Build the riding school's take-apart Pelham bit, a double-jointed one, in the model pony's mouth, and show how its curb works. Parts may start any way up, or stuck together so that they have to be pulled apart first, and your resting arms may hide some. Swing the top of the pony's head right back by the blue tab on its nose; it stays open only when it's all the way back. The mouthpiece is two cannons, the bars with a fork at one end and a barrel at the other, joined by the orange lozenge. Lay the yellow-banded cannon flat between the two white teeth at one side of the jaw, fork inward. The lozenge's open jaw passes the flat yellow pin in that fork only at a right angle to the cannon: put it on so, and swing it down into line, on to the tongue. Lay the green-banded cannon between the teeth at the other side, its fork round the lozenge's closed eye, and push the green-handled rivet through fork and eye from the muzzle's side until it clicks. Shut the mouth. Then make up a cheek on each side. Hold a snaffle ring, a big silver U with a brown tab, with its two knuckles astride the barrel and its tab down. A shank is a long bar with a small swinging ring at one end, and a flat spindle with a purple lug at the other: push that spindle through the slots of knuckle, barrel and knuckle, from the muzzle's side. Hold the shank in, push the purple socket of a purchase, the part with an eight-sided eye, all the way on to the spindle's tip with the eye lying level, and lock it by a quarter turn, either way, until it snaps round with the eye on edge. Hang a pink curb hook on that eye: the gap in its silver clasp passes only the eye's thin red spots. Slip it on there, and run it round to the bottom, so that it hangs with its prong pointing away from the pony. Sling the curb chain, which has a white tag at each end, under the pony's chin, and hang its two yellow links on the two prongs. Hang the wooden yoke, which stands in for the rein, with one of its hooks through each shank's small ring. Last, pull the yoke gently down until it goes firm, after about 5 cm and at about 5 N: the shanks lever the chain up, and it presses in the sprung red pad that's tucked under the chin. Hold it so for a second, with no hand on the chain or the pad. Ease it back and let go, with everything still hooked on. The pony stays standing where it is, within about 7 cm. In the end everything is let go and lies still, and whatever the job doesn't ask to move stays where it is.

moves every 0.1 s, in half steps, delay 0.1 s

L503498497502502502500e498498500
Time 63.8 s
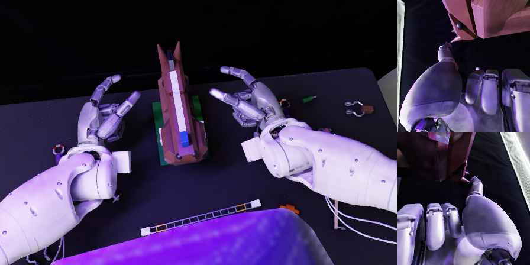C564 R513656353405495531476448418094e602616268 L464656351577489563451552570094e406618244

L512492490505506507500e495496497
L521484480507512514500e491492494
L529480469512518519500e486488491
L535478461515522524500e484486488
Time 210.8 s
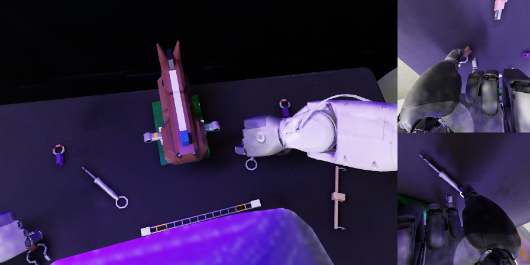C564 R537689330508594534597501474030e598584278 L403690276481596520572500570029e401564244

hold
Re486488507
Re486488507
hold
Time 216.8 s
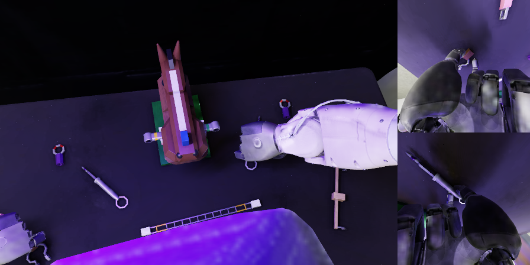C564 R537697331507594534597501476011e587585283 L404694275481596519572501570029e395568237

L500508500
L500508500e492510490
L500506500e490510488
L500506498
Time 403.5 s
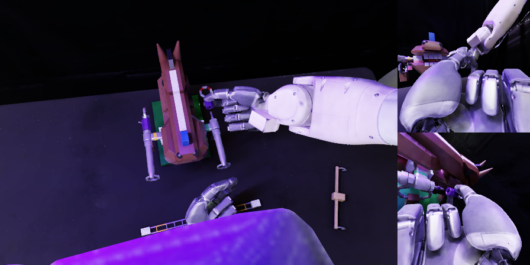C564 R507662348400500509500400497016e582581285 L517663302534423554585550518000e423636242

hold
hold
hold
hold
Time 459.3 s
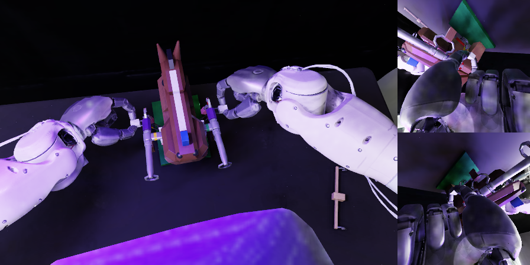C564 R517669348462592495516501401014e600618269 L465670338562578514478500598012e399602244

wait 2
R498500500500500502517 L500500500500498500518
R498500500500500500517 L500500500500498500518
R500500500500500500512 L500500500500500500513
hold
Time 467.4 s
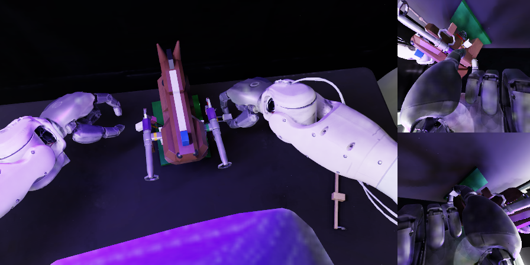C564 R520682348472596496516501401014e598619270 L457664337562577514477500597025e395598240

R504458501502500492490
R502462500502500492490
R500466500
R500468500499502496490
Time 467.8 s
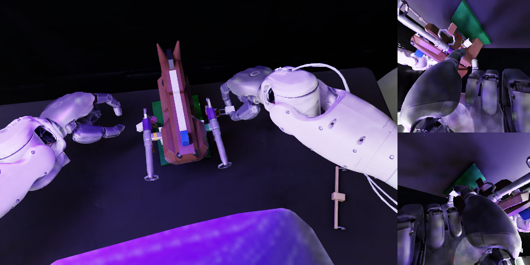C564 R521672348479598498516501401014e600614271 L457664337562577514477500597025e395598240

R502468500499502494490
R500482502
R502496500
hold
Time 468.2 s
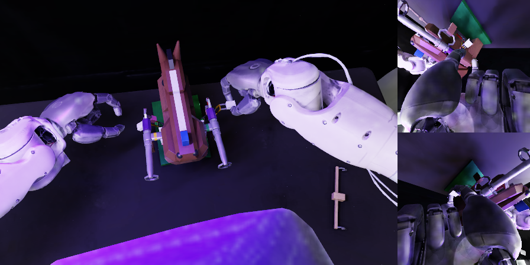C564 R521667349481598498516501401014e600612272 L457664337562577514477500597025e395598240

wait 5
R496500499
R492500498
R490500498502500502490
R490500498
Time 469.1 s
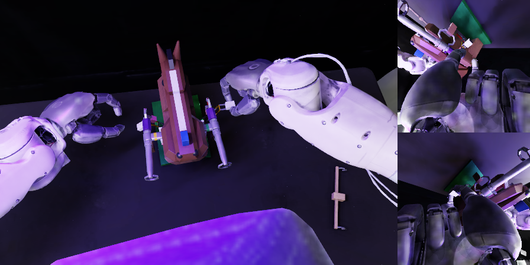C564 R520667348481598498515501401014e600612272 L457664337562577514477500597025e395598240

R490500500
R490498500
R494498499
R494500499
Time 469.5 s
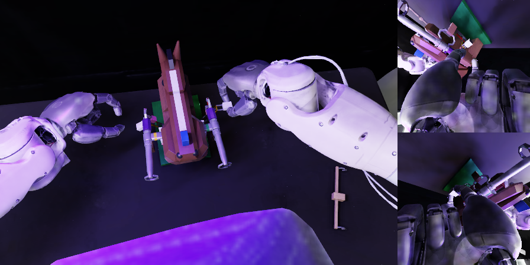C564 R519667348481598499515501401014e600613272 L457664337562577514477500597025e395598240

R492502498502500502490
R494502499
R496502501
R496504501
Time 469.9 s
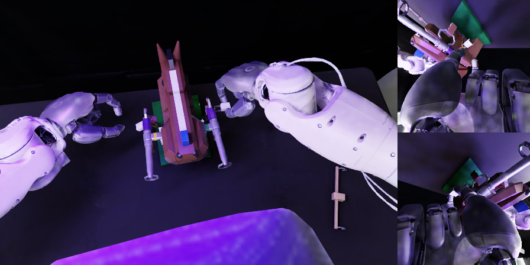C564 R518667348480598499515502401014e599613272 L457664337562577514477500597025e395598240

R496504499
R496504499
R496504501
R496504501
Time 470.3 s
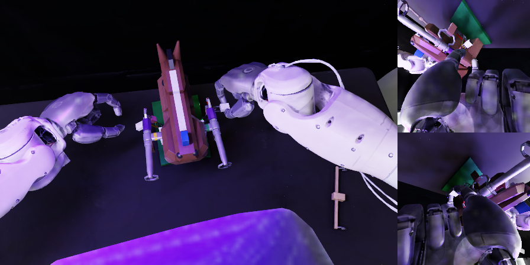C564 R517668348480598499515502401014e599614272 L457664337562577514477500597025e395598240

R496504499
R496504499
R496504501
R496504501502500502490
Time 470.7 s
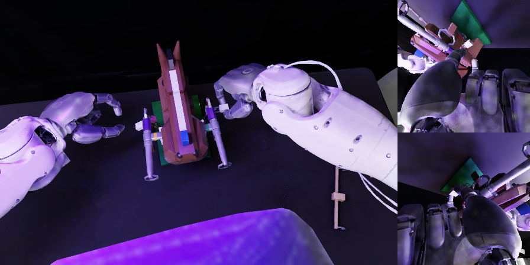C564 R517669348480598499515502401014e599614272 L457664337562577514477500597025e395598240

R494504499
R496504499
hold
hold
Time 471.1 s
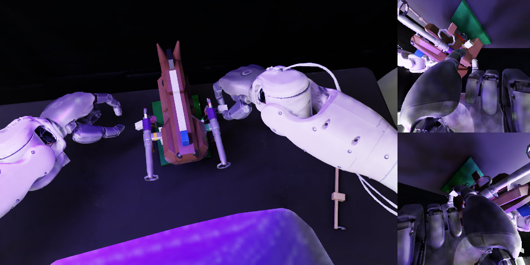C564 R516670348479598499515503401014e598615272 L457664337562577514477500597025e395598240

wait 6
R498502500499500504490
R496504499
hold
R496502499499500504490
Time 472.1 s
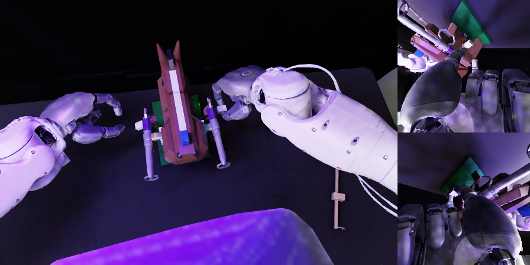C564 R516670348478597499515503401014e598615272 L457664337562577514477500597026e395598240

R494502499499500506490
R496502499
R498500500500500502517
R498500500500500502517
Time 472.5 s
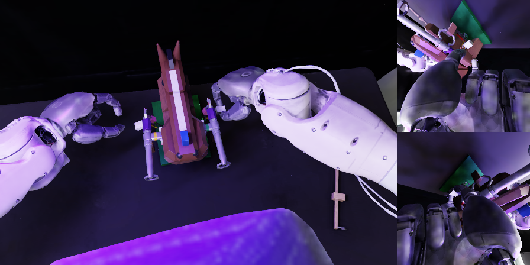C564 R515671347476597499515503401014e598615272 L457664337562577514477500597026e395598240

R498500500500500502512
hold
hold
hold
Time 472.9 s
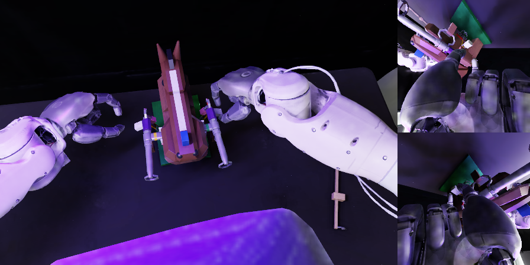C564 R515671347475597499515503401026e598615272 L457664337562577514477500597026e395598240

hold
hold
hold
hold
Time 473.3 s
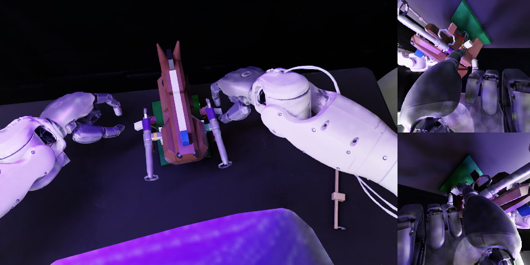C564 R515670347475597499515503401026e598615272 L457664337562577514477500597026e395598240

hold
R529466506
R559432511
R543456509
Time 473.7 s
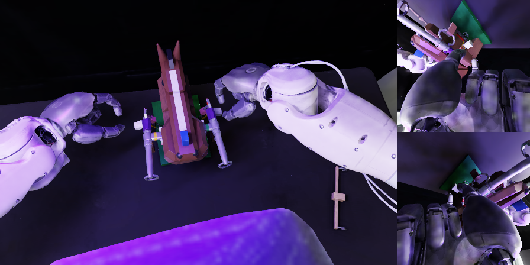C564 R519665348474597498515502401026e600614271 L457664337562577514477500597026e395598240

R512492503
hold
hold
hold
